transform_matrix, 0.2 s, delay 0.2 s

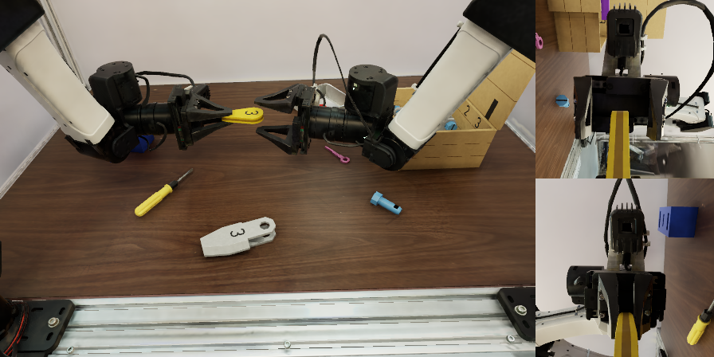R 314 25 136, 26 97 0, 2 0 -100, 55. L 318 92 137, 0 -100 0, 0 0 100, 12. Camera -215 10 454, 75 1 -66, -1 -100 -3
right matrix: 0.965 0.023 0.262 0.314 -0.262 -0.004 0.965 0.025 0.023 -1.000 0.003 0.136; gripper: 0.055
left matrix: 1.000 0.001 0.000 0.318 0.000 0.004 -1.000 0.092 -0.001 1.000 0.004 0.137; gripper: 0.012

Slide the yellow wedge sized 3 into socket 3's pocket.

right matrix: 0.965 0.023 0.262 0.316 -0.262 -0.003 0.965 0.024 0.023 -1.000 0.003 0.137; gripper: 0.000
left matrix: 1.000 0.000 0.000 0.318 0.000 0.005 -1.000 0.092 0.000 1.000 0.005 0.137; gripper: 0.000
